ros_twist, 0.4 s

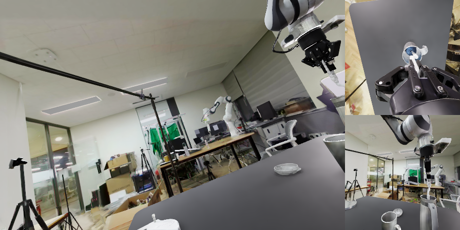R 541 -279 347, 9 -7 -99, -100 -3 -8, 14. Camera 15 395 268, 98 -3 20, 4 -94 -33

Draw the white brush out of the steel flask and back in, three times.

twist: {linear: {x: -0.003, y: 0.002, z: -0.041}, angular: {x: 0.00, y: 0.00, z: 0.00}}
gripper: {position: 0.000}
